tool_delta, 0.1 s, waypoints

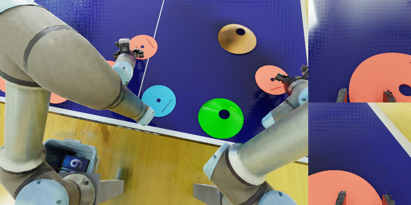R 568 721 393, 37 70 61, 85 2 -53, 45. L -132 745 581, -1 59 81, 100 -4 3, 45. Camera 756, -2 93 37, 100 2 0

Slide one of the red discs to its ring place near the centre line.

R500500500500500500500 L504511505500501499501
